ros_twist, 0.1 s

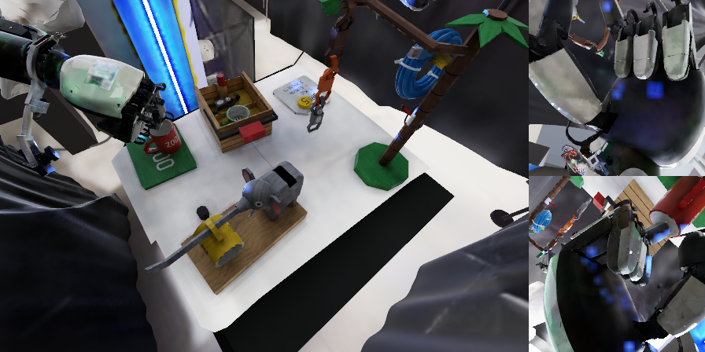R 283 -162 68, -23 35 -91, -76 -65 -6, 18, tips 15 93 76, 16 49 80, 15 73 13, 34 72 4, 50 73 -9. L 494 231 255, 30 -49 -82, 49 -66 57, 34, tips 35 -105 68, 35 -44 70, 19 -73 9, 32 -72 -5, 47 -70 -19. Camera 668 -182 402, -41 33 -85, 60 80 2

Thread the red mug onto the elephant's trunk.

right_twist: {linear: {x: 0.003, y: 0.001, z: -0.030}, angular: {x: 0.00, y: 0.00, z: 0.00}}
right_gripper: {position: 0.015}
right_thumb: {thumb_x: 0.000, thumb_y: 0.000, thumb_z: 0.000}
right_index: {index_x: 0.000, index_y: 0.000, index_z: 0.000}
right_middle: {middle_x: 0.000, middle_y: 0.000, middle_z: 0.000}
right_ring: {ring_x: 0.000, ring_y: 0.000, ring_z: 0.000}
right_little: {little_x: 0.000, little_y: 0.000, little_z: 0.000}
left_twist: {linear: {x: 0.000, y: 0.000, z: 0.000}, angular: {x: 0.00, y: 0.00, z: 0.00}}
left_gripper: {position: 0.037}
left_thumb: {thumb_x: 0.000, thumb_y: 0.000, thumb_z: 0.000}
left_index: {index_x: 0.000, index_y: 0.000, index_z: 0.000}
left_middle: {middle_x: 0.000, middle_y: 0.000, middle_z: 0.000}
left_ring: {ring_x: 0.000, ring_y: 0.000, ring_z: 0.000}
left_little: {little_x: 0.000, little_y: 0.000, little_z: 0.000}
